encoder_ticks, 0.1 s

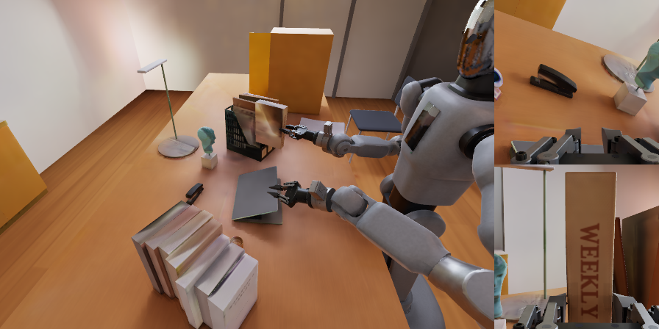R joints -83 71 23 120 15 -11 42, 503 -376 244, 88 -48 0, -48 -88 1, 42. L joints 28 -29 35 -117 -97 1 -25, 552 66 212, 77 -52 -37, -32 -82 47, 19. Camera 562 759 842, 9 -80 -60, -99 -11 0
1100,2857,2308,3419,2223,1917,2529,42,2364,1719,2450,714,946,2058,1760,19

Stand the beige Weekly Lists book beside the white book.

1044,2870,2273,3475,2180,1923,2562,0,2367,1704,2434,670,940,2001,1658,29
